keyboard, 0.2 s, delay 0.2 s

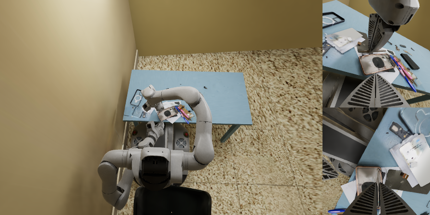R -11 1291 676, 23 97 12, -48 0 88, 4. L -1 1288 569, 31 57 76, 89 -45 -2, 0. Camera 1354, 0 88 48, 100 1 0

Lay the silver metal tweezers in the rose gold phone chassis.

R> d9 f14 s3 x3
